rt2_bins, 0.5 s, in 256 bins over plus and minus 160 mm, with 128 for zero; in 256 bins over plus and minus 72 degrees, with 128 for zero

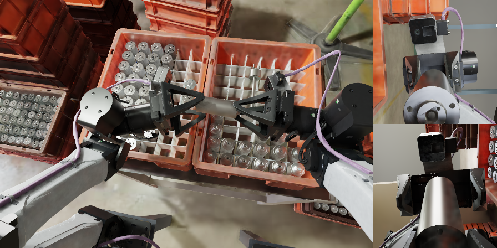R 287 -47 244, 6 100 -1, -7 0 -100, 34. L 283 35 243, 32 -95 1, -2 1 100, 87. Camera 94 -15 666, 33 15 -93, 17 -98 -10

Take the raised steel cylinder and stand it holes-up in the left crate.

0 128 128 128 128 128 128 205 128 128 128 128 128 128 204
